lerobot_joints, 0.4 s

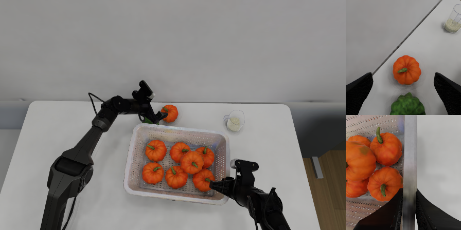R joints 10 66 -39 15 39 9, 263 -223 178, 49 23 -84, -6 -95 -29, 14. L joints -17 144 -126 -46 43 59, 576 19 113, 43 -63 -65, -80 -60 6, 99. Camera 29 -49 1002, 50 1 -87, 4 -100 2
{"right_j1.pos": 10.4, "right_j2.pos": 65.9, "right_j3.pos": -38.7, "right_j4.pos": 14.8, "right_j5.pos": 39.1, "right_j6.pos": 9.2, "right_grip.pos": 14, "left_j1.pos": -16.6, "left_j2.pos": 144.2, "left_j3.pos": -125.6, "left_j4.pos": -46.3, "left_j5.pos": 42.9, "left_j6.pos": 58.7, "left_grip.pos": 99}

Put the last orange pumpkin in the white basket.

{"right_j1.pos": 10.4, "right_j2.pos": 65.9, "right_j3.pos": -38.7, "right_j4.pos": 14.8, "right_j5.pos": 39.1, "right_j6.pos": 9.2, "right_grip.pos": 0, "left_j1.pos": -17.3, "left_j2.pos": 144.9, "left_j3.pos": -123.8, "left_j4.pos": -49.7, "left_j5.pos": 41.1, "left_j6.pos": 63.2, "left_grip.pos": 100}
